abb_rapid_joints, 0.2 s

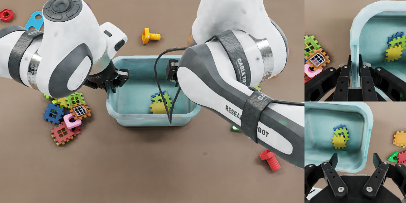R joints 14 5 18 -112 3 119 22, 491 -85 165, -1 8 -100, 15 -99 -8, 78. L joints -20 4 -12 -124 -7 131 -28, 489 130 101, 1 -12 -99, 7 -99 12, 14. Camera 150 0 856, 38 2 -93, 6 -100 1
T_ROB_R: MoveAbsJ [13.7,5.0,17.7,-112.0,2.6,119.2,22.5], vmax, fine, tool0;
T_ROB_R: g_MoveTo 77.6;
T_ROB_L: MoveAbsJ [-19.9,3.7,-11.9,-123.7,-6.9,130.8,-28.1], vmax, fine, tool0;
T_ROB_L: g_MoveTo 14.3;

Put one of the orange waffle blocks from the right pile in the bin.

T_ROB_R: MoveAbsJ [10.3,1.3,15.1,-116.7,6.5,120.2,14.2], vmax, fine, tool0;
T_ROB_R: g_MoveTo 77.3;
T_ROB_L: g_MoveTo 0.1;
